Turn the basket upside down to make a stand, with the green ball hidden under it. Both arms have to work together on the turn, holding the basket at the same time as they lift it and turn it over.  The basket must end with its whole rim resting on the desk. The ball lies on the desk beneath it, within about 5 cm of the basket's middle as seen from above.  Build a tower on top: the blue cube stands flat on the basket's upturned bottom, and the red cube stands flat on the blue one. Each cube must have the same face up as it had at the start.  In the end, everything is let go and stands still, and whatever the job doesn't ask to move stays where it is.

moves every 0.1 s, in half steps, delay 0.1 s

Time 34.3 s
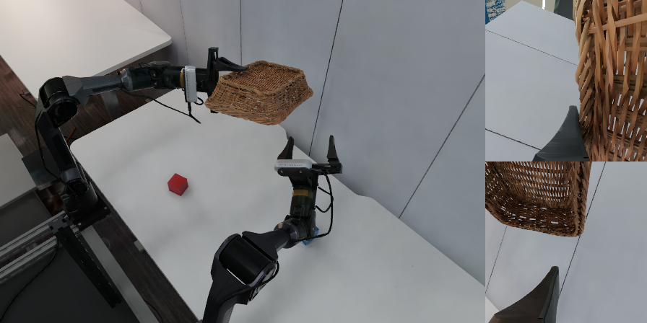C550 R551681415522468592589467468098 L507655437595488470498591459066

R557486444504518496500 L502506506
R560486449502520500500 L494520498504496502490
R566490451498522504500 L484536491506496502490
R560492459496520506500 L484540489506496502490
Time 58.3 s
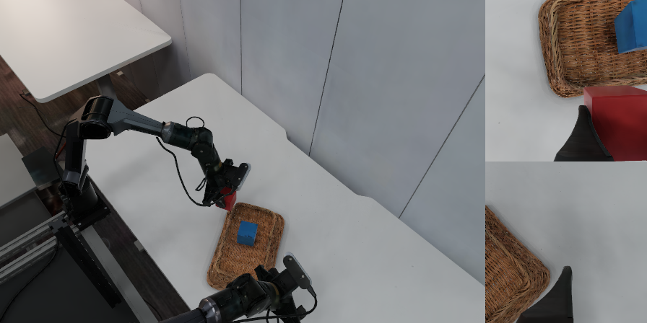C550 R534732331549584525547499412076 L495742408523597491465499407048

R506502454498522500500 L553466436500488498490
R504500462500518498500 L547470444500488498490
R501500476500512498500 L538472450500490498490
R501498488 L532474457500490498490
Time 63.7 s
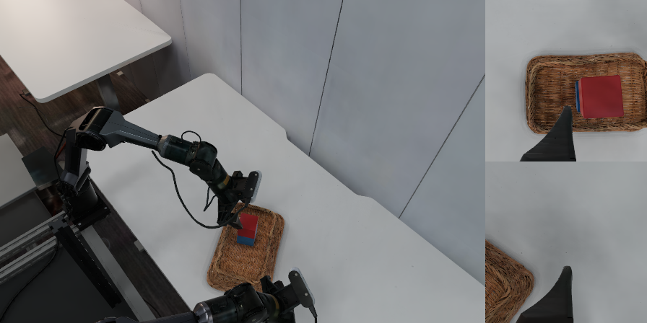C550 R535732324552584518536498407076 L503727389543590489476500403077

L423464517495496484500
L439476513497496486500
L445482514497496488500
L451486512498498490500
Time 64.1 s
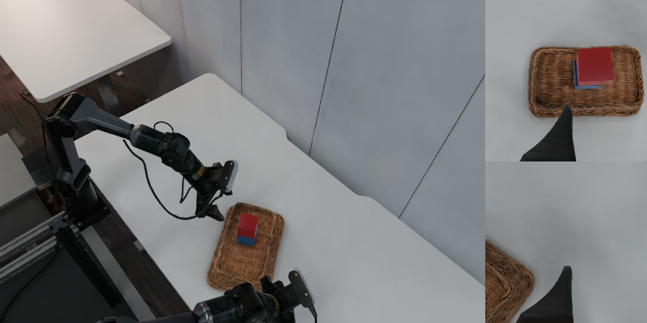C550 R535732324552584518536498407076 L491723393549587489478500402077

L452490510498498492500
L460490506498498492500
L466492504498498492500
L474492503498500494500
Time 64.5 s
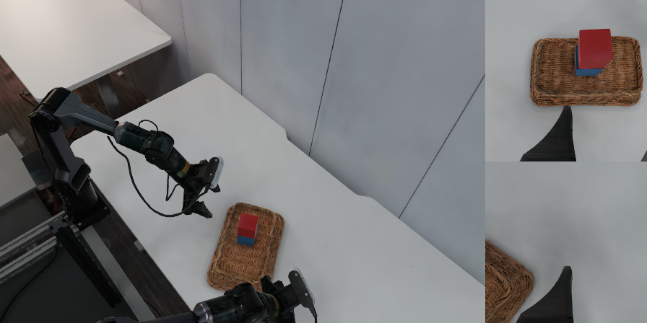C550 R535732324552584518536498407076 L484724395551585489479500402077

L480492501498500494500
L482492501
L484490499
L484492499
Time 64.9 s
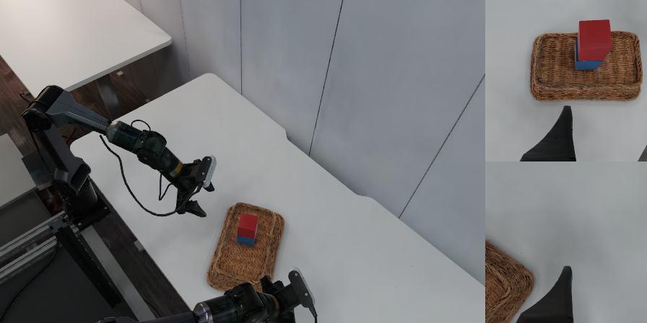C550 R535732324552584518536498407076 L480724395552585489480500402077

L484492501
L488492499
L494490498
L498490496
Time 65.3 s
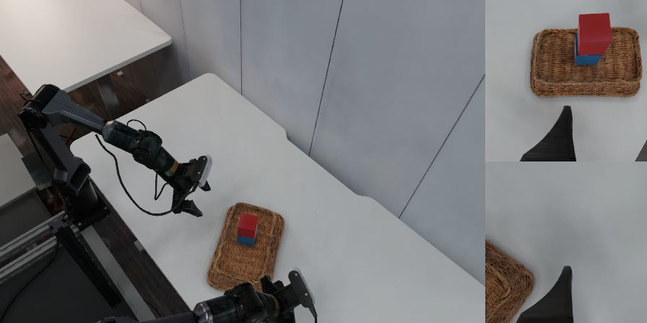C550 R535732324552584518536498407076 L478724396552585489480500402077

L500490496
L500490496
L500490496
L500492498
L500494498
hold
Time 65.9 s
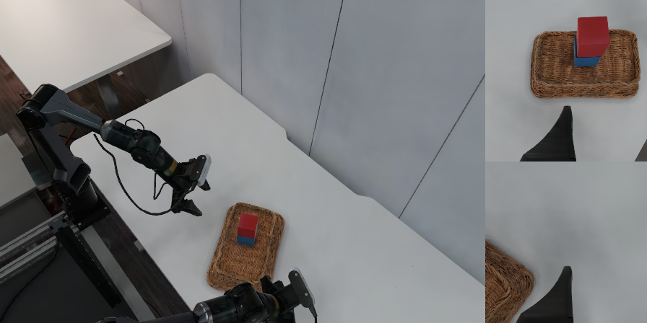C550 R535732324552584518536498407076 L478723396553584489480500402077

hold
hold
hold
hold
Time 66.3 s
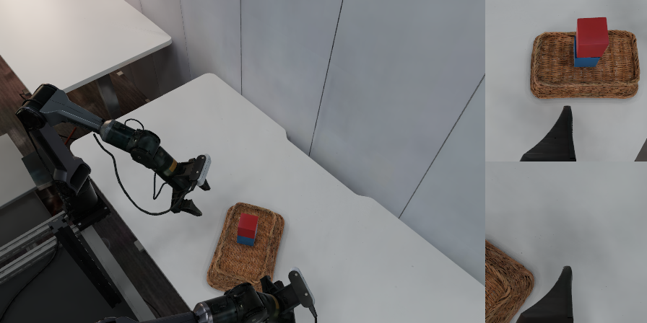C550 R535732324552584518536498407076 L478723395553584488479500402077

hold
hold
hold
hold
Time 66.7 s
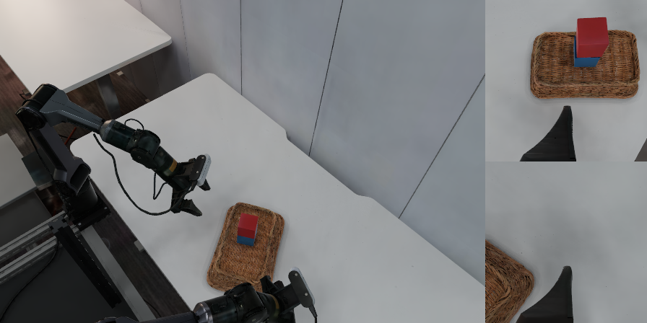C550 R535732324552584518536498407076 L478723395553584488479500402077

hold
hold
hold
hold
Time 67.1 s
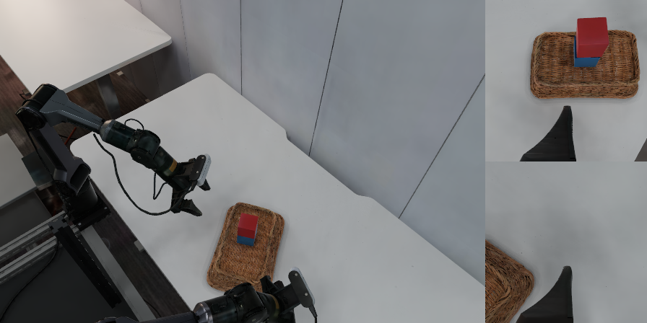C550 R535732324552584518536498407076 L478723395553584488479500402077

done
